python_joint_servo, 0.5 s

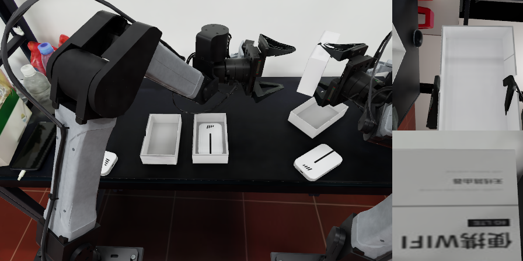R joints -23 92 31 56 -55 89, 396 -251 178, 85 53 -5, -8 3 -100, 86. L joints -33 125 74 44 49 -90, 401 -175 162, 14 -99 -7, 8 -6 99, 97. Camera -94 -8 519, 65 6 -76, 4 -100 -4
right.servo_j([-0.408, 1.611, 0.545, 0.973, -0.959, 1.556])
right.gripper.move(0.086)
left.servo_j([-0.568, 2.178, 1.297, 0.775, 0.856, -1.563])
left.gripper.move(0.097)

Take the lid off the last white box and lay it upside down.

right.servo_j([-0.389, 1.632, 0.523, 1.093, -0.965, 1.571])
right.gripper.move(0.080)
left.servo_j([-0.584, 2.179, 1.300, 0.842, 0.847, -1.574])
left.gripper.move(0.098)
